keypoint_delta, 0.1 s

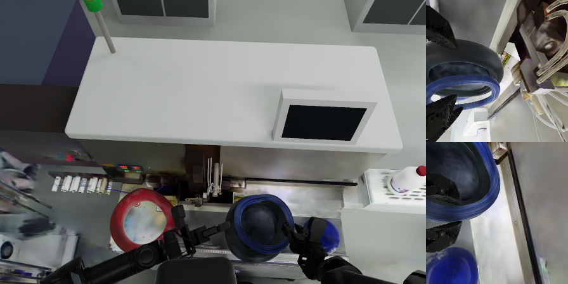R 305 1193 257, -4 76 64, 97 19 -16, 32. L 42 1182 252, 74 56 39, 58 -81 5, 80. Camera 1342, 0 88 47, 100 1 0

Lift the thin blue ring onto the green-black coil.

R494505499529506494467494504 L500500500497504500503496500
